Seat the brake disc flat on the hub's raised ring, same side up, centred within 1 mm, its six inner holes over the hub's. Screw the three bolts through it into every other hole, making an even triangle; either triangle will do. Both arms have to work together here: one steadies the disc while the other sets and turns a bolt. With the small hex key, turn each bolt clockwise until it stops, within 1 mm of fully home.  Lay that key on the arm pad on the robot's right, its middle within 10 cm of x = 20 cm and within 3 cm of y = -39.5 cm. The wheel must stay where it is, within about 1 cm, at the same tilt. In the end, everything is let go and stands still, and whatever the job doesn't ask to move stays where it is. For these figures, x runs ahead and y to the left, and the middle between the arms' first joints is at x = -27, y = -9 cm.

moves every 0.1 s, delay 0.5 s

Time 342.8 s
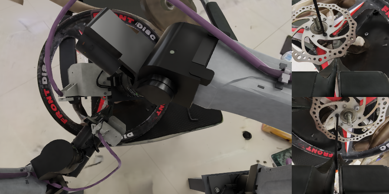C564 R496594306467585541490453588003 L481614302548504588574552458001

hold
hold
hold
hold
R501500500
hold
R502500499
R502500499
R502500499
R502500499
R502500499
R502500499
R500500500
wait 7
R500500500
R501500500
R502500499
R503500499
R503500499
R503500499
R503498499
R502498499
R502498499
R502498500
R500500500
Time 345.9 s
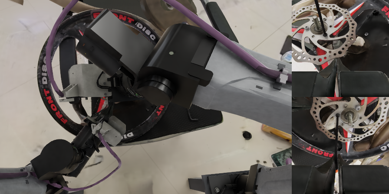C564 R496595305467585541489453588003 L481614303548503588574552458001

hold
hold
hold
hold
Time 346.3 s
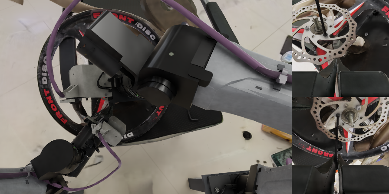C564 R496595305467585541489453588003 L481614303548503588574552458001

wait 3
R500500499497507503498
R500501497494514507498
R499502496492520510498
R499502496491524512498
R499501496490525513498
R498501497489526513498
R498501497489527513498
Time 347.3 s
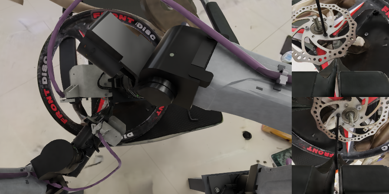C564 R496595305467585541493454589003 L481614303548503588574552458001

R497500498489527514498
R497499498489528514498
R496498498489528514498
R496498498490527514498
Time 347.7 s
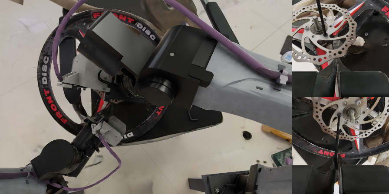C564 R496596303467585541517462591003 L481614303548503588574552458001

R495497498490527514498
R495496499490527513498
R495496499489527514498
R494496500490528514498
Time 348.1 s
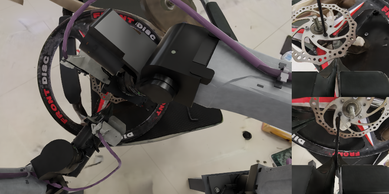C564 R496597301466585541543475587003 L481614303548504588574552458001

R494495500490528514498
R494495500490528514498
R494495501490527514498
R494495502490527514498
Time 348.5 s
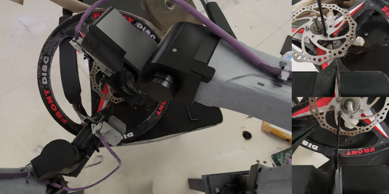C564 R495598300466585541565490576003 L481614303548504588574552458001

R494496503490527513498
R494496503490528513498
R495496503490528513498
R495496504490528513498
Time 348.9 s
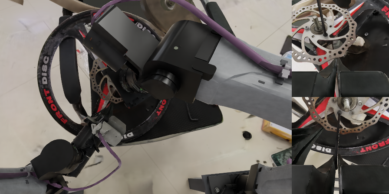C564 R493598299466585540582505558003 L481614303548504588574552458001

R495496504491528513498
R496496504491528513498
R496497505491528513498
R496497505491528513498
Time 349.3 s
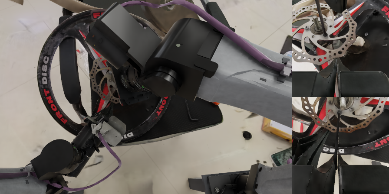C564 R491597298466585540591520535003 L481614303548504588574552458001

R497497506490528512498
R497498507490528512498
R497498507490527512498
R497498507490527512498
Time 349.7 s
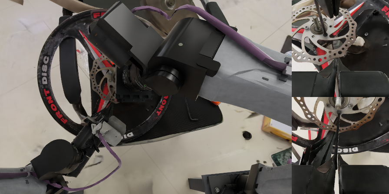C564 R489596298465585540594534509003 L481614303548504588574552458001

R497500508490528512498
R498500508490528512498
R498500508490528512498
R498500509490528511498
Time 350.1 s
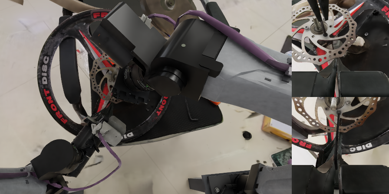C564 R487595298465585540588545483003 L481614303548504588574552458001

R499501509490527511498
R499501509490527511498
R500501509490527511498
R501502508492521507498
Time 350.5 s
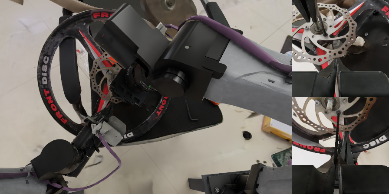C564 R486594299464584541574552458003 L481614303548504588574552458001

R502504507495514504498
R502505506498508501498
R503505505499505500498
R500500500500500500498
